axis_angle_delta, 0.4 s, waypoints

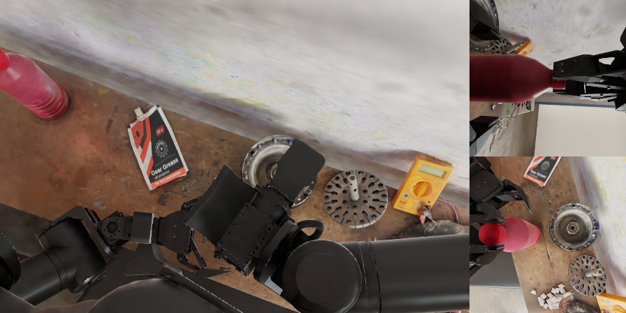R 202 15 245, 0 0 -100, -13 -99 0, 30. L 196 26 147, 42 -91 1, -91 -42 0, 105. Camera 166 21 982, 18 10 -98, 48 -88 0

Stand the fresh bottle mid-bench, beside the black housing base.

right position: 0.0 0.0 5.6; rotation: 0.63 -0.10 0.77 0.2; gripper: 0.0
left position: -2.6 15.8 -0.1; rotation: 0.02 0.02 1.00 16.0
